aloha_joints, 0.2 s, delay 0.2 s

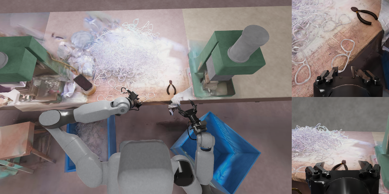R joints -98 65 71 136 38 -34 -27, 415 -310 144, 92 29 -25, 29 -96 -2, 88. L joints -36 -48 68 -119 -128 41 -45, 456 -11 77, 39 -36 -85, -70 -71 -2, 33. Camera 79 -38 1154, 35 -1 -94, -3 -100 0
[-0.629, -0.842, 1.191, -2.080, -2.239, 0.719, -0.781, 0.37, -1.711, 1.127, 1.246, 2.369, 0.655, -0.597, -0.464, 1.00]

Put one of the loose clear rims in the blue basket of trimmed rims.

[-0.728, -0.912, 1.293, -2.016, -2.273, 0.718, -0.699, 0.37, -1.711, 1.127, 1.246, 2.369, 0.655, -0.597, -0.464, 1.00]
